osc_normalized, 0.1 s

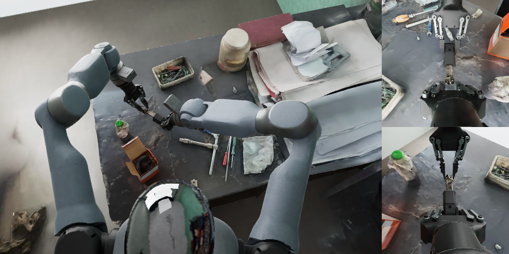R 523 116 52, 25 43 -87, 87 -50 0, 34. L 571 201 59, -22 -40 -89, -87 49 -1, 24. Camera -20 -28 1235, 41 2 -91, 8 -100 1

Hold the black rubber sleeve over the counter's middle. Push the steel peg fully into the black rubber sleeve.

[0.000, 0.000, 0.000, 0.000, 0.000, 0.000, 1.00, -0.006, -0.012, 0.003, 0.000, 0.000, 0.000, 1.00]
